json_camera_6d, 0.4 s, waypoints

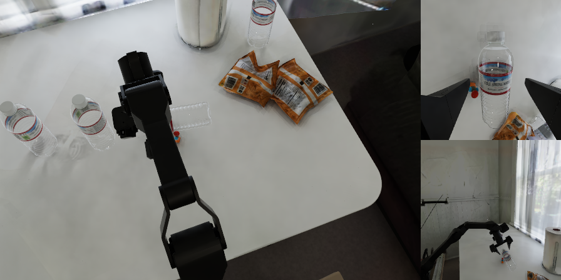R -121 -51 840, -4 6 100, -17 -98 5, 82. Camera 815, 1 -43 -91
{"arm": {"position": [-0.121, -0.051, 0.840], "rotation": [-0.985, 0.167, -0.050, -0.169, -0.984, 0.049], "gripper": 0.082}}

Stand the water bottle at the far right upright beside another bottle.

{"arm": {"position": [-0.121, -0.049, 0.884], "rotation": [-0.983, 0.176, -0.053, -0.178, -0.983, 0.048], "gripper": 0.081}}
